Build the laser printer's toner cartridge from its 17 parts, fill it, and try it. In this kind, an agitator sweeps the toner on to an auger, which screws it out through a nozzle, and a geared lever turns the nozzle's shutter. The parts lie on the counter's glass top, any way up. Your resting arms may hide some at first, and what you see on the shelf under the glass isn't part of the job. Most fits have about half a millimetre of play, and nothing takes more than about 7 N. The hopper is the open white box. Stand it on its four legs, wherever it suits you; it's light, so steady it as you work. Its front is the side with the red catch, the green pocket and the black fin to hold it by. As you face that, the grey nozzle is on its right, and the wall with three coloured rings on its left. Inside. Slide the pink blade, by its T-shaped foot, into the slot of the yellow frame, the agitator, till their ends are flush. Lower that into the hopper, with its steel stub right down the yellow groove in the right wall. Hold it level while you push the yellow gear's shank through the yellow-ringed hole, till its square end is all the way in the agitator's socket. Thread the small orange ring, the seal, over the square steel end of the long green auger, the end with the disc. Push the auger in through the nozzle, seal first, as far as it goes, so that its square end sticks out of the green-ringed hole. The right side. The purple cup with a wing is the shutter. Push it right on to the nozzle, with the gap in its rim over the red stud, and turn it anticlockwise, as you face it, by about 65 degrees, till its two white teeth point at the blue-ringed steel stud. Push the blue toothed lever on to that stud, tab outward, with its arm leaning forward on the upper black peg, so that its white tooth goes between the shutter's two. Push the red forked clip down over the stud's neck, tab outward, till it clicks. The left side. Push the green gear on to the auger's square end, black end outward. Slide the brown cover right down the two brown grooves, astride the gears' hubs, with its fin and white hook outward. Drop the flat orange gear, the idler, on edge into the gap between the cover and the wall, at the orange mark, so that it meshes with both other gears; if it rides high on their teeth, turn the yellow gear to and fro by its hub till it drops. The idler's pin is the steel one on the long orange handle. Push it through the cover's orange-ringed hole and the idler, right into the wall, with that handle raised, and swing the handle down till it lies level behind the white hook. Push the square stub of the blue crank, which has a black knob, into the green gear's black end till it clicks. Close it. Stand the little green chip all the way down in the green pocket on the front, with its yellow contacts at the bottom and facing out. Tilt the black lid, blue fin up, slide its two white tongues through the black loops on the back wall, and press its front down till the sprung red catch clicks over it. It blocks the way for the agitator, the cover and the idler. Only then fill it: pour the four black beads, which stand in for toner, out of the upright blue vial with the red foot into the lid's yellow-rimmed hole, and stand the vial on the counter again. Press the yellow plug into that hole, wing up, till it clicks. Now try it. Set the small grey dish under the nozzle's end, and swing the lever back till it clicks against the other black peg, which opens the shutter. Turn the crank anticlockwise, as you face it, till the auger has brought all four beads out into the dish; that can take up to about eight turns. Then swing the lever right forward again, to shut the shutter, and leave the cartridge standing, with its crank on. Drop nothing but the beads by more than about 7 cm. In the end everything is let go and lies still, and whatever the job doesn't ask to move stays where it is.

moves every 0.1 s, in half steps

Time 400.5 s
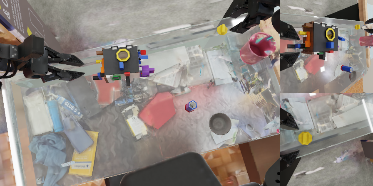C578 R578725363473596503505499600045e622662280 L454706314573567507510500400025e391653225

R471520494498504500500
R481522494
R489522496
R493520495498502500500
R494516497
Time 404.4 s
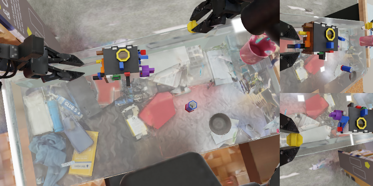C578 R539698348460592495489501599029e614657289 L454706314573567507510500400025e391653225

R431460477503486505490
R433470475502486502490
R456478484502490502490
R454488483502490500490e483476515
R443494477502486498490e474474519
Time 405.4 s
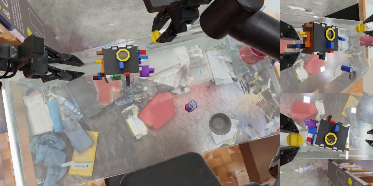C578 R510695337464592487465499594029e598654298 L454706314573567507510500400025e391653225

R458508484501488496490e473476513
R460506486501488494490
R446510482503484494490
R438514474503480494490
R458508484501486496490
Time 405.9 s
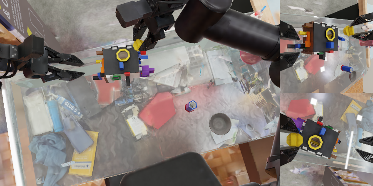C578 R497699332470594484452500588029e588651302 L454706314573567507510500400025e391653225

R466506487500490498490
R467506490500492498490e472482507
R468506488501490496490e472478507
R476502496503492496490
R479502494502494498490
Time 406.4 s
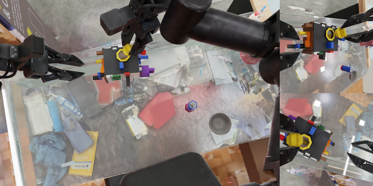C578 R490701329473595482445501584029e581649303 L454706314573567507510500400025e391653225

R485502495
R487500495500496498490
R486500497500496498490
R486500497502496500490e487482502
R487500495502496500490e489482502
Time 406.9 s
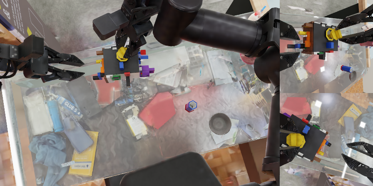C578 R486702328475595481443501582029e578648304 L454706314573567507510500400025e391653225

R496496501
R496496501
hold
hold
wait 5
R500506500498500498490
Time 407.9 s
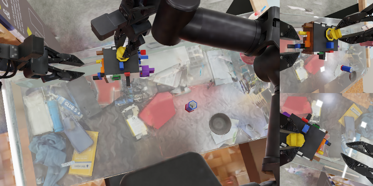C578 R485702328475595482442501582029e577646304 L454706314573567507510500400025e391653225

R500512498
R498516498
R500512500
R500508498
R500504500
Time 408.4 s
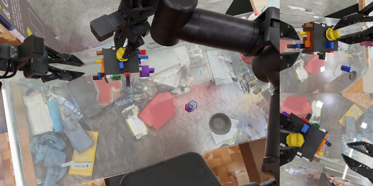C578 R485703328476595481442501581029e576647304 L454706314573567507510500400025e391653225

R500504500e498490502
R500506500e498490502
R503502505
R504502503
hold
R502502502
hold
R502502502
R502502500
R502504500
R502504500
R502506500
R502506500
R502506500
R502506500
R502506500
R502504500
R502504500
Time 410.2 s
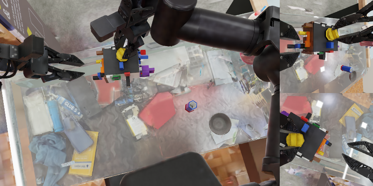C578 R485705328476595481442501582029e576646304 L454706314573567507510500400025e391653225

hold
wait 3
R500504500
R500510500
R500510500
R500512498
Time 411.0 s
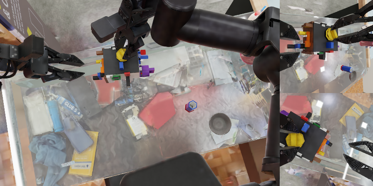C578 R485706328476595481442501582029e577647304 L454706314573567507510500400025e391653225

R500516498
R500512498
R500508500
R500508500
R500508498
R500508498
R500508500
R500508500
R500508498
R500508498
R500508500
R500508500
R500508498
R500508498
R500508498
R500504498498498500514
R500500498498498500510
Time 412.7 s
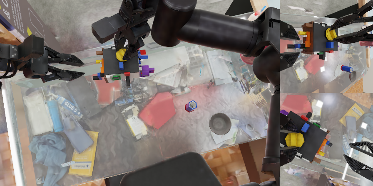C578 R485707328476595481441502581033e577647304 L454706314573567507510500400025e391653225

R500500500500500500508
hold
hold
hold
hold
R509472504500500500540
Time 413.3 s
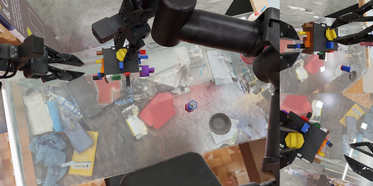C578 R486707327476595480441502581043e578647304 L454706314573567507510500400025e391653225

R521444508500500500540
R540462495500502502540
R555498478499504504525
R563518467497502504514
R539514477498500502506
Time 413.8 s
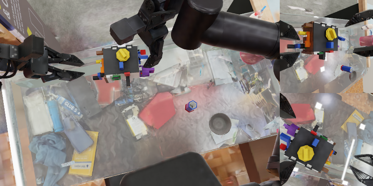C578 R497703324474594480442501582090e590646302 L454706314573567507510500400025e391653225

R537514478500502502500
R551518469499502504500
R564524465497502504500
R539516477
R539516477498502502500
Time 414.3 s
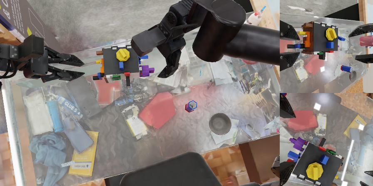C578 R508707318471594480444501583091e603649297 L454706314573567507510500400025e391653225

R551518469
R564522465495502503500
R539514475
R541516477
R549518469499502504500
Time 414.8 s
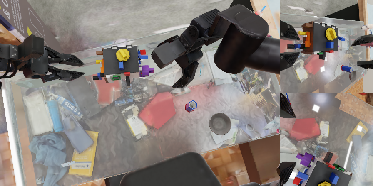C578 R519711311468592478444500583091e615650289 L454706314573567507510500400025e391653225

R562524465
R541516477
R539516475496502501500
R551518467497502504500
R564524465497504504500
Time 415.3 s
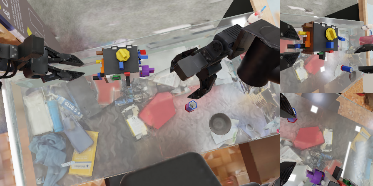C578 R532715304465591478446500584091e628649278 L454706314573567507510500400025e391653225

R539516477
R541516475
R551520467497500504500
R564526463495504503500
R541518475
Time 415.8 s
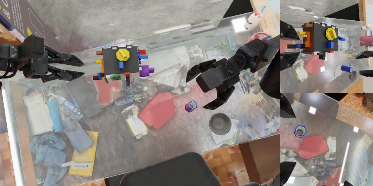C578 R544719297463590477448500585091e638645264 L454706314573567507510500400025e391653225

R542516473
R551518467497500504500
R564524463
R543518478498504502500
R541518475
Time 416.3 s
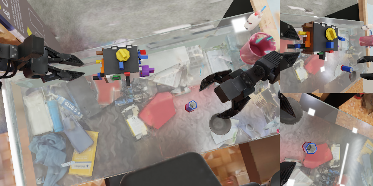C578 R555723290460589477448499586091e643640252 L454706314573567507510500400025e391653225

R553520467497502504500
R560524465495504503500
R543518478
R534514480e502476478
R532512482e502474480
